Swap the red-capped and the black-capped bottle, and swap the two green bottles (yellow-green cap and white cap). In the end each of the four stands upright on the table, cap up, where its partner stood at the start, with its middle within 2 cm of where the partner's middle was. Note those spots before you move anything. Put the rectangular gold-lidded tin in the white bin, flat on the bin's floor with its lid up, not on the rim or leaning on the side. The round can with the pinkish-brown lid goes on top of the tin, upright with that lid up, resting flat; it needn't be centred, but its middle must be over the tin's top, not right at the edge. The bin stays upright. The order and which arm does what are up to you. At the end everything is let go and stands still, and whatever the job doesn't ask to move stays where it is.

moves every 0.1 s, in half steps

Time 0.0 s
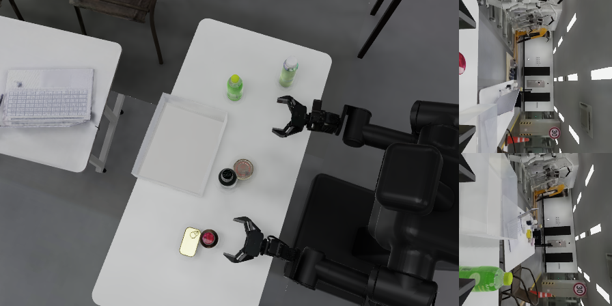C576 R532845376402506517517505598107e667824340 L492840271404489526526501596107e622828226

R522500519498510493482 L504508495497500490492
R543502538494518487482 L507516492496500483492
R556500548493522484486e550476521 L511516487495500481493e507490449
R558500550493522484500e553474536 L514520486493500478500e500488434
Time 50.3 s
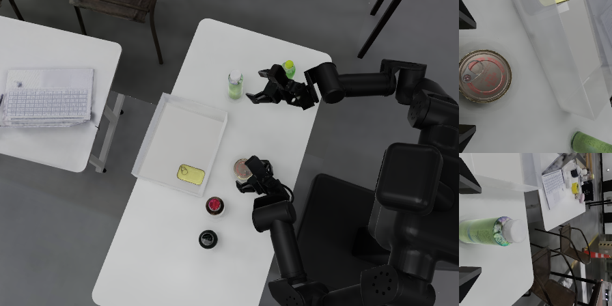C576 R517845405423550540547500589088e644812389 L513878333455574549574500568106e558815226

L479534522
L485524516
L481522516
L489516511500502500460
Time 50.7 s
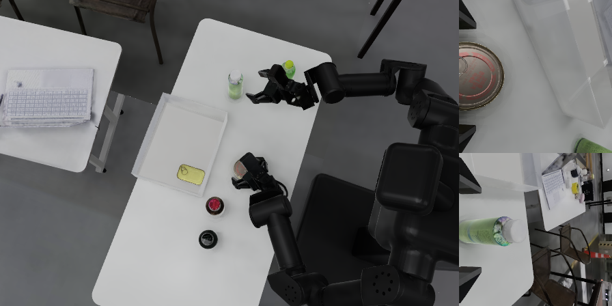C576 R517845405423550540547500589088e644812389 L510884336455575549574500567102e557816232

L495504502500500500460
L497498501502500501460
L497498501502500501460
L498500499500500500460
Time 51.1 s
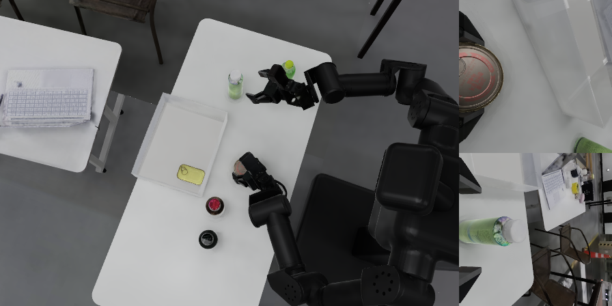C576 R517845405423550540547500589088e644812389 L509884337455574550574500567075e557816232

L499500497500500500460
L498500499500500500460
L493472497500496500490
L484444496500494500490
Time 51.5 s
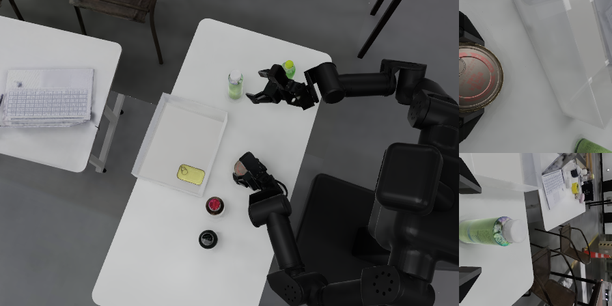C576 R517845405423550540547500589088e644812389 L509882336455575548573500568075e557815232

L461420496503482503490
L446414490501472503490
L443422491502472501490
L441426496504474501490
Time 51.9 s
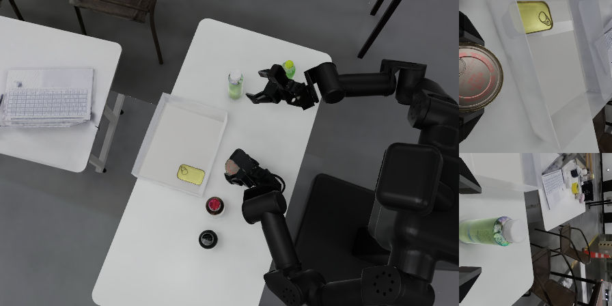C576 R517845405423550540547500589088e644812389 L500867333446575539560501580075e555814233

L463456496502484501490
L487482501
hold
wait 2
L478484496502492501490
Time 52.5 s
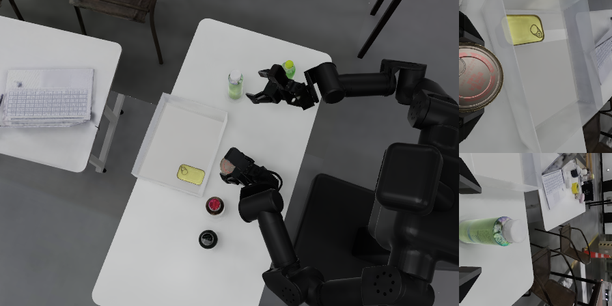C576 R517845405423550540547500589088e644812389 L496863333445575537556501583075e554813235

L459468488502482501490
L439464487502478501490
L433468491502476501490
L445476493500480500490
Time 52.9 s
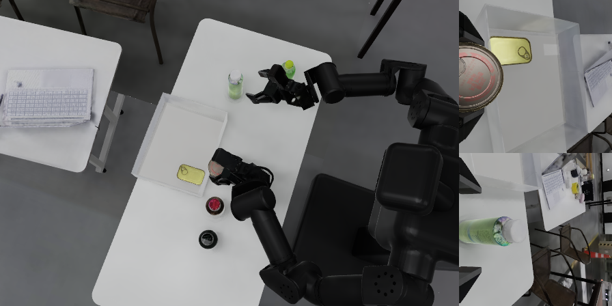C576 R517845405423550540547500589088e644812389 L485857330439575528542500591075e552811239

L444488495500482500490
L432500493500478500490e478474530
L433500491502478501490e476472527
L435508492499480502490
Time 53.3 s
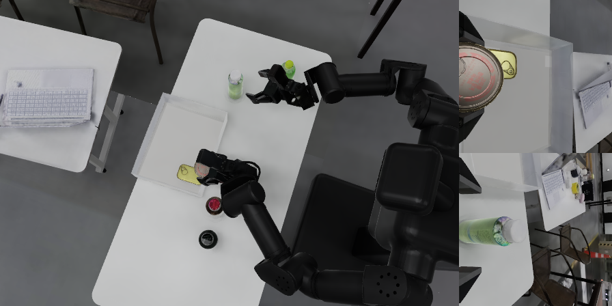C576 R517845405423550540547500589088e644812389 L472857329436575519528500596075e548807245

L436518494499478502490
L450516496500482500490
L467522498500488500490
L472530495499490502490
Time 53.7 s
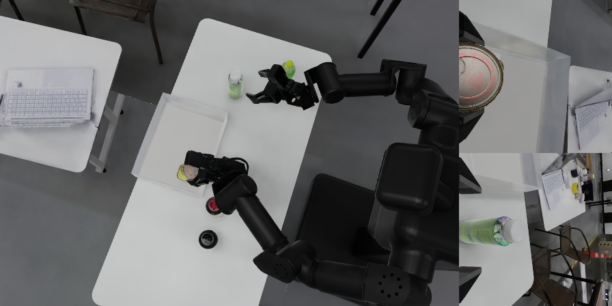C576 R517845405423550540547500589088e644812389 L463862328434574511517500599075e547803253

L480532496500492500490
L484524498500494500490e492482520
L488510498e489482511
L493508497
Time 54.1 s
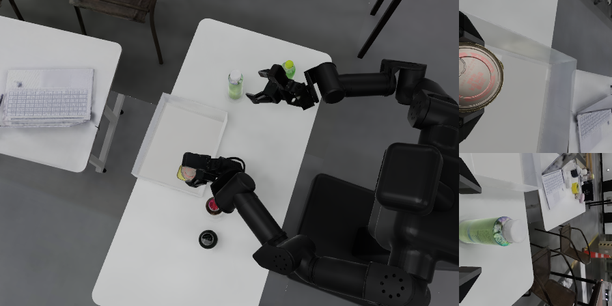C576 R517845405423550540547500589088e644812389 L461866328434575509513499599075e547801257

L493512497
L496516499
L497512501
L496512499
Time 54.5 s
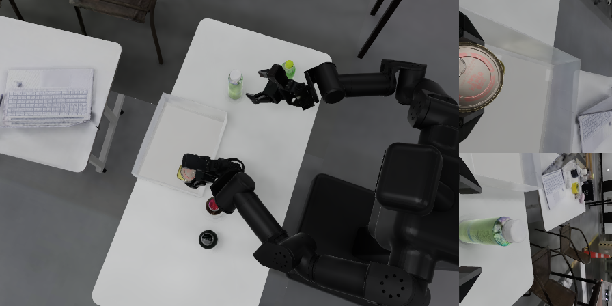C576 R517845405423550540547500589088e644812389 L460869328434575509513500599075e547800258

L496512499
L496506500
L500502500e492490503
L501502498e494492500
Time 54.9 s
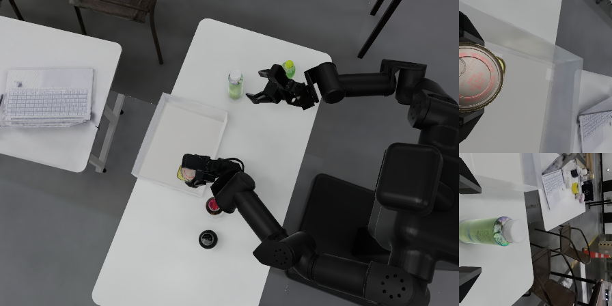C576 R517845405423550540547500589088e644812389 L460870328434575510513499599075e547800260

L496502494
L496502494
L500502496
L500502496
L500502496
L498502495
L498502495
L498502495
L498502495
L498502495
L498502495
L500502496
L499502497
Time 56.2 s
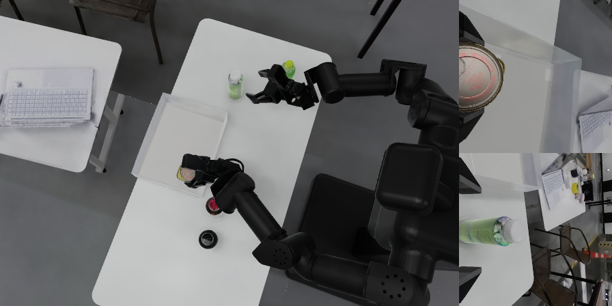C576 R517845405423550540547500589088e644812389 L460870328434574509513500599075e546799259

hold
hold
hold
hold
hold
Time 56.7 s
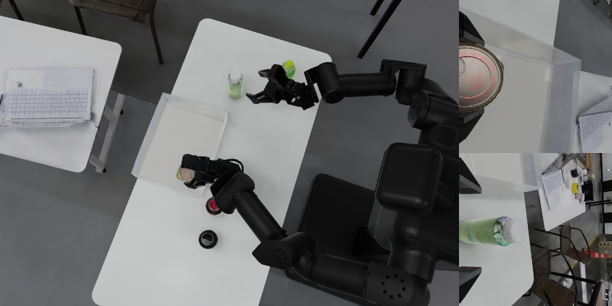C576 R517845405423550540547500589088e644812389 L460870327434574509513500599075e546799259

L504502501500498500515
L504500501500498500515
L524476499500500500513
L540446496
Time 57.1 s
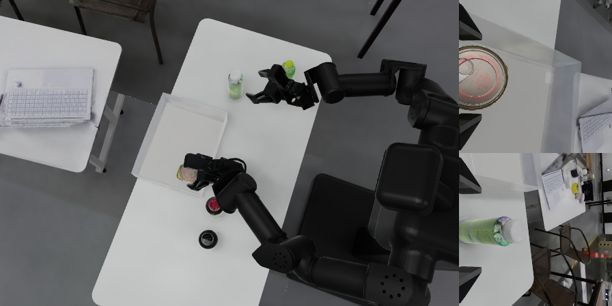C576 R517845405423550540547500589088e644812389 L462869327434574507512501599089e546800257

L566436491503502508500
L586434488505502515500
L588456485506504513509e519534419
L574470482505504510509e517522436
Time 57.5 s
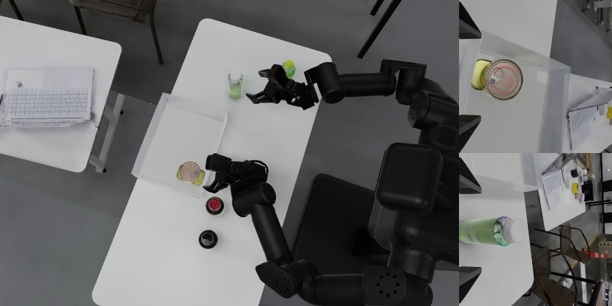C576 R517845405423550540547500589088e644812389 L476857324428569509512500599091e549808240

L564472478501502509507
L545482490502502505500
L540488479503502508500
L547486462503500510500
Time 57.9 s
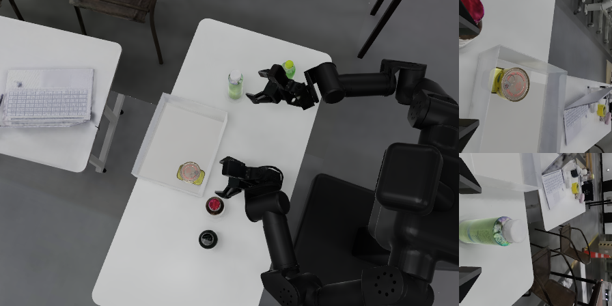C576 R517845405423550540547500589088e644812389 L488852318423563510513500599098e553811230

L560490457501500509500
L541492473502502505500
L536500467502502505500
L537498450503500510500e538516446
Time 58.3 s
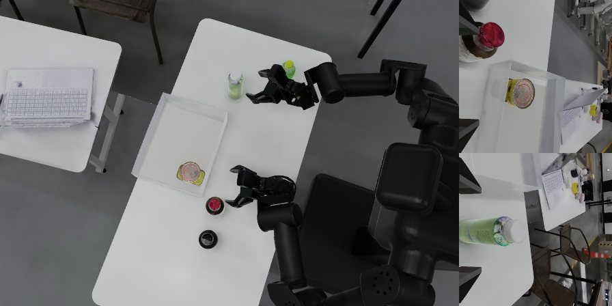C576 R517845405423550540547500589088e644812389 L496850310420558511514500599098e557813220

L545506445501500509500e547518439
L534506462
L520510465501500503500
L510508463502500507500
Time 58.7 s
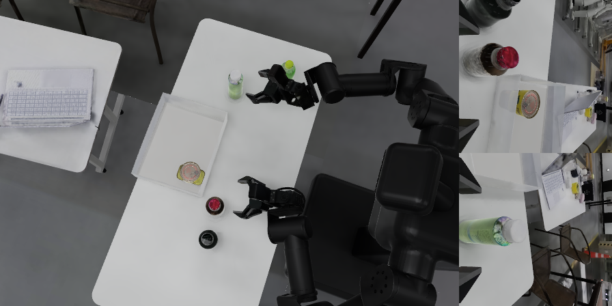C576 R517845405423550540547500589088e644812389 L501852302417555511513500599098e563815211

L512514464500500506500
L512510475501502503500e528506472
L506504485e524508483
L496506488501498503500
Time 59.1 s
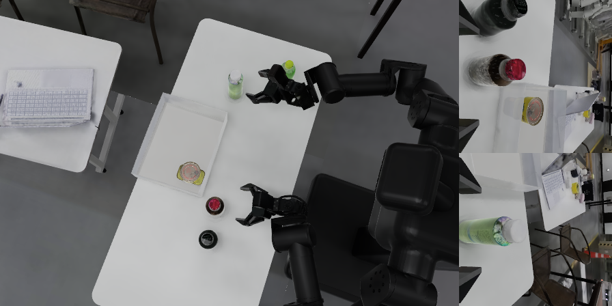C576 R517845405423550540547500589088e644812389 L503854297416553512514501599098e567816207

L490506492
L492510493
L492506493501500503500
L491506490
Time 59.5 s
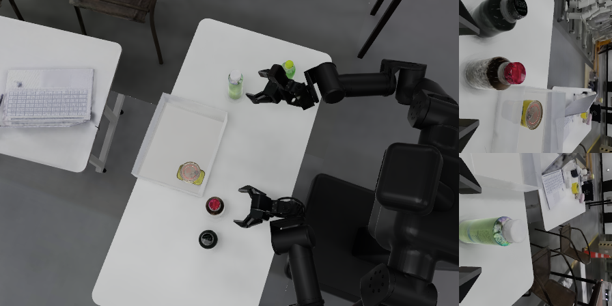C576 R517845405423550540547500589088e644812389 L501856296415551512514500599098e568816206

L491508490501500503500
L492506493
L497504497e511506498
Le511506500
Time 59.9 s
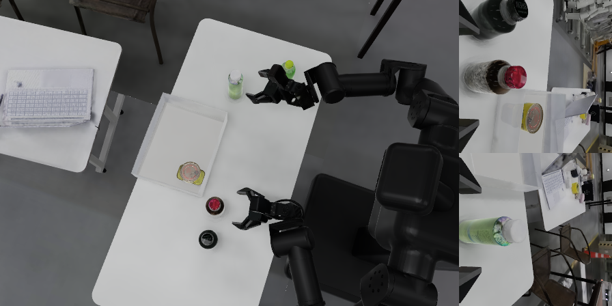C576 R517845405423550540547500589088e644812389 L500857295414550512514501599098e569816205

hold
L499494502
L499494502
hold
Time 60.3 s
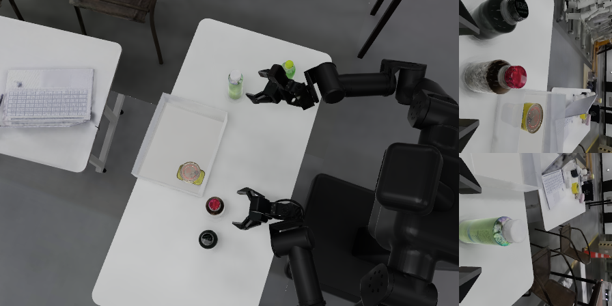C576 R517845405423550540547500589088e644812389 L500857295414550512514500599098e570817206

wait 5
L473516502
L448530508
L460518504
L459518506
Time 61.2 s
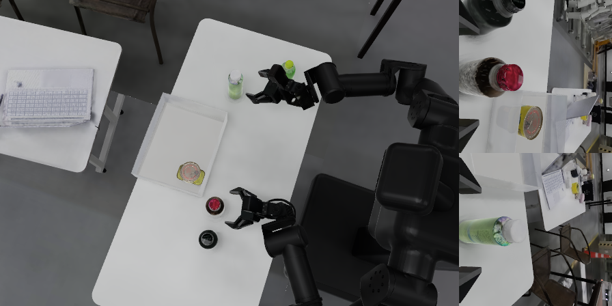C576 R517845405423550540547500589088e644812389 L493862296415550512514500599098e568817209

L447528509
L448524506
L457518505
L461518506
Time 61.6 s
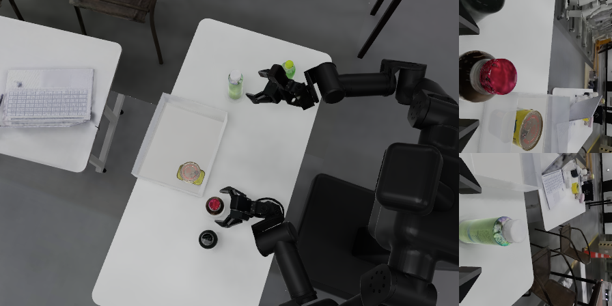C576 R517845405423550540547500589088e644812389 L484867297415551512514500599098e566818213

L473510502
L489500502501500503460
L497496503502500501460
L499500502500500500460
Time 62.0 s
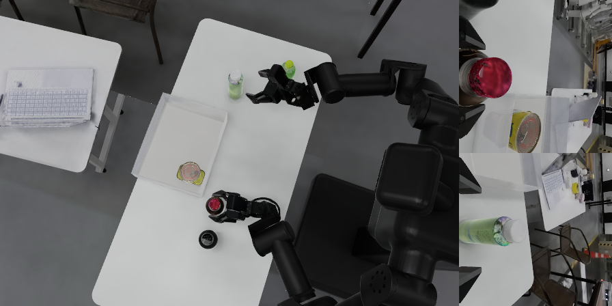C576 R517845405423550540547500589088e644812389 L482868297414550512514500599067e565818215

L499500502500500500460
L499498502500500500460
L499498502500500500460
L499498502500500500460
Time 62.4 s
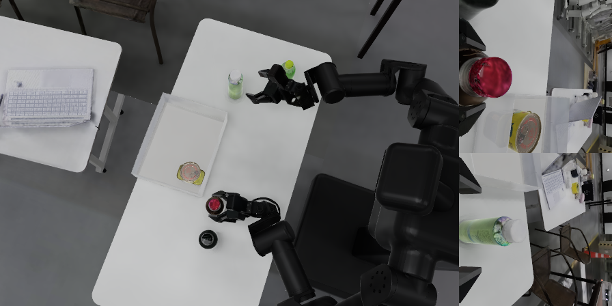C576 R517845405423550540547500589088e644812389 L482868297414550512514500599066e565818215

L499466502
L499432502
L491440501
L491472501e503500497
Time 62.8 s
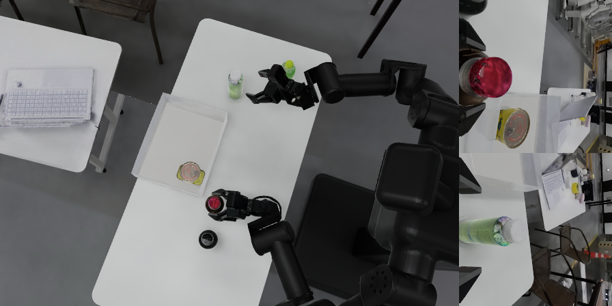C576 R517845405423550540547500589088e644812389 L482860297415551512514500599066e563816213

L498498499e508506501
L499496502
L497494501
L497494501
L497496501
L497496501
L497496501
L497496501
L497496501
L497496501
hold
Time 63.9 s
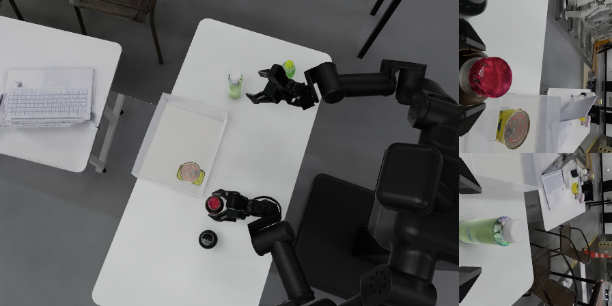C576 R517845405423550540547500589088e644812389 L482860297415551512514500599066e564817213

hold
L506498517500510500490
L514496536500522500490
L522496547499530502490
L525498553499534502490
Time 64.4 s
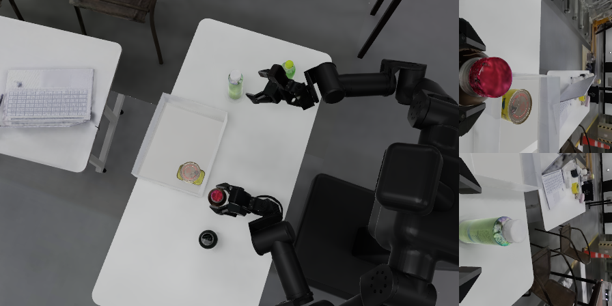C576 R517845405423550540547500589088e644812389 L485859306418550527531499595066e563815212

L526504555498536499490
L524506554498536499490
L522510554497536501490
L519516544497532501490
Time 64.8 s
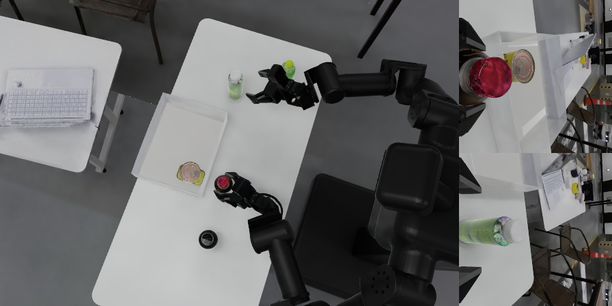C576 R517845405423550540547500589088e644812389 L491860318428550548555499584066e559813212

L511512526497520501490
L508514518497512501490
L509518521500510500490
L513518522501508498490
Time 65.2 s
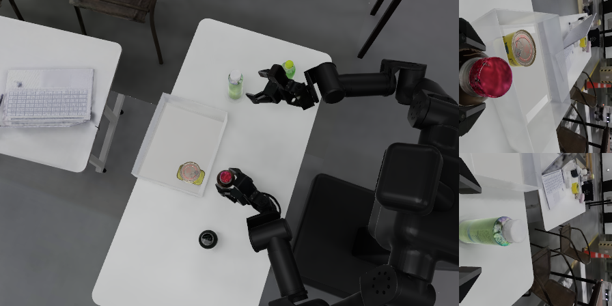C576 R517845405423550540547500589088e644812389 L492862322432550554562500578066e558813214

L508512514
L503512508
L502514505
L505516504
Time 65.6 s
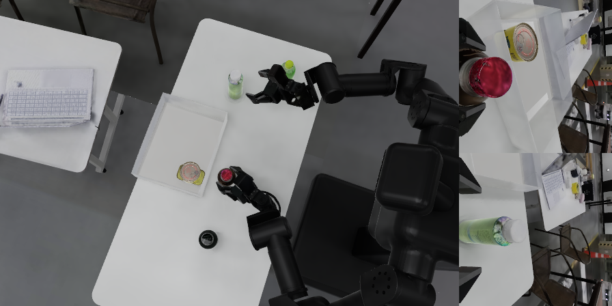C576 R517845405423550540547500589088e644812389 L493865325433550555564500577066e558813216

L505518504
L507518505
L507516505
L506512502498502499533
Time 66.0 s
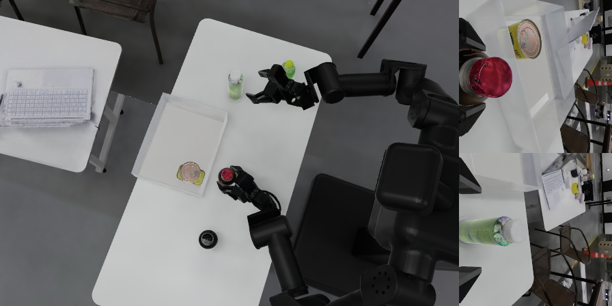C576 R517845405423550540547500589088e644812389 L493867326433550555564500577067e559814217

L503508499498502499533
L501506498500500500529e508506501
L503508497498500499511e511508500
L508512497
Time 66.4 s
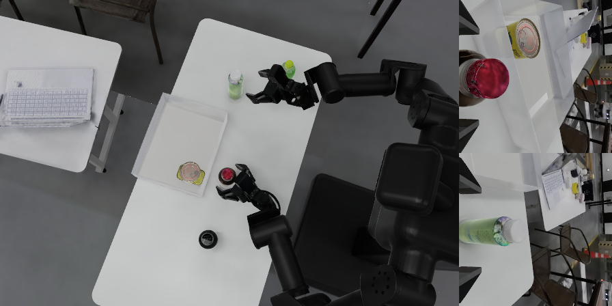C576 R517845405423550540547500589088e644812389 L493867326433549556564500577098e560815218

L505508498
L505510498
L505510498
L503508497
